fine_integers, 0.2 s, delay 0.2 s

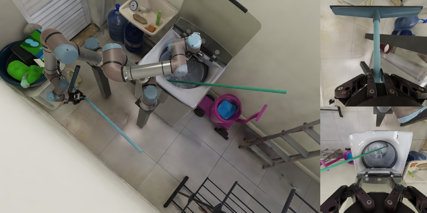R 369 -360 1307, 48 -2 -88, 0 100 -2, 87. L -307 161 771, 59 -28 -76, 81 23 54, 24. Camera -504 -521 2448, 33 7 -94, 63 -76 16
36897,-35962,130746,-53,26460,-240,8719,-30705,16108,77076,15956,18490,2427,2403

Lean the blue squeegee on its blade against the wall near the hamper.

36897,-35964,130748,-53,26459,-241,8721,-33931,7041,65949,19263,19102,1803,0
